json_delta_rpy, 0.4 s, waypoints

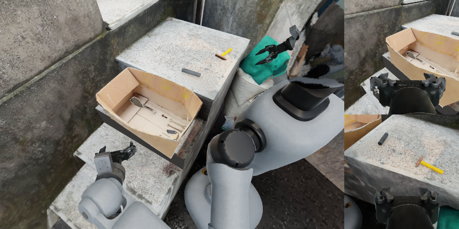R 388 -464 332, 56 41 -72, 68 -73 12, 83. L 303 482 359, 77 -27 -57, -34 -94 -3, 102. Camera -69 449 988, 49 -30 -82, -54 -84 -1

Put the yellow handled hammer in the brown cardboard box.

{"right": {"position": {"x": 87.8, "y": 1.4, "z": -12.4}, "rotation": {"roll": -10.8, "pitch": 7.7, "yaw": 16.7}, "grip": 0.64}}
